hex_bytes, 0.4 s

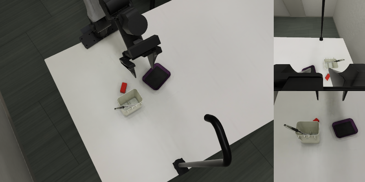R 28 813 319, 39 62 -68, -87 -1 -50, 65. Camera 1041, 1 96 29, 100 -1 0

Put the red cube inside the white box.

4B296592A47272BB33562
